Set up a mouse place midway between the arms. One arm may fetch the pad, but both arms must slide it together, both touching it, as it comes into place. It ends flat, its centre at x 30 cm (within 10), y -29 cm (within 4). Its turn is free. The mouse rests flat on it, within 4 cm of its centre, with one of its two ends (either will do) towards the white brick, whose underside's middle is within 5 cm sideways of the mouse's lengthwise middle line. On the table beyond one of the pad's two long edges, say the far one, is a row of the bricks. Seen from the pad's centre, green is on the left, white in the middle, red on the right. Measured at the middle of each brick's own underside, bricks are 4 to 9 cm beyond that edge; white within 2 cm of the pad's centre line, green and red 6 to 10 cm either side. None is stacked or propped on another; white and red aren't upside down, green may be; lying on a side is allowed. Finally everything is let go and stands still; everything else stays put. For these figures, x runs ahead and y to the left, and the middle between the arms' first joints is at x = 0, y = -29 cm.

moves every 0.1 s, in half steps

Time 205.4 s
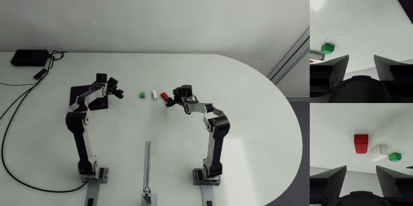C558 R528737413455561565417499444054 L448737426535574558418494557053

L450500497502460503505
L452500496502460503505
L452500496502460503500
L455500497502462503500
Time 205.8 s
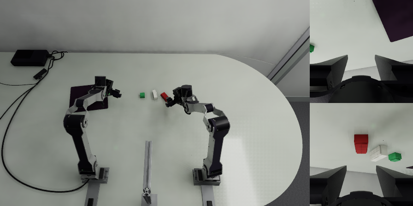C558 R528737413455561565417499444054 L438737426515574566406491532057

L455500497502462503500
L453500498502460503500
L455504497502460503500
L456510498504460502500
